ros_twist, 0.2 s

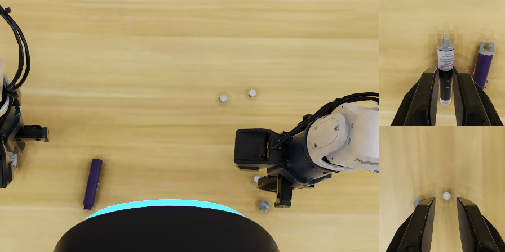R 197 -91 32, 1 38 -93, 100 -7 -1, 19. L 227 197 20, -9 0 -100, -2 100 0, 12. Camera 0 1 842, 30 -1 -95, 1 -100 1

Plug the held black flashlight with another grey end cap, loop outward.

right_twist: {linear: {x: 0.000, y: 0.000, z: 0.000}, angular: {x: 0.00, y: 0.00, z: 0.00}}
right_gripper: {position: 0.019}
left_twist: {linear: {x: -0.004, y: -0.002, z: -0.008}, angular: {x: -0.02, y: -0.10, z: -0.06}}
left_gripper: {position: 0.000}
